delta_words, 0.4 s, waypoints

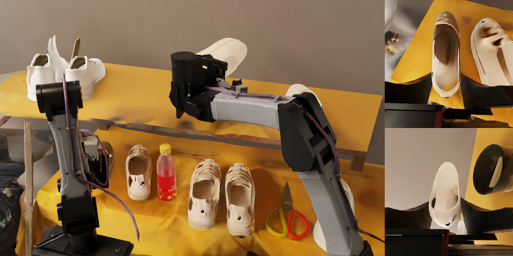R 45 428 1011, 55 1 84, -2 100 0, 66. L -308 793 995, 1 45 89, 100 -1 -1, 66. Camera 827, 0 52 85, 100 0 0

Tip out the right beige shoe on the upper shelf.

R right 1 up 2 near 1 tipaway 0 close 40 L down 4 near 6 tipnear 1 close 41
